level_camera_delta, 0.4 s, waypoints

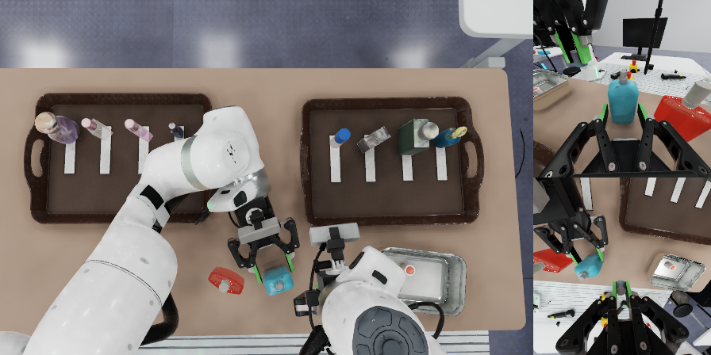R 126 702 -134, 0 100 1, 99 0 15, 21. L 38 797 -114, 32 27 -91, -94 1 -33, 65. Camera 854, 3 99 10, 100 -3 0

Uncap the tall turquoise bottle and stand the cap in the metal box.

R554521495500507500479 L489486532499500500499
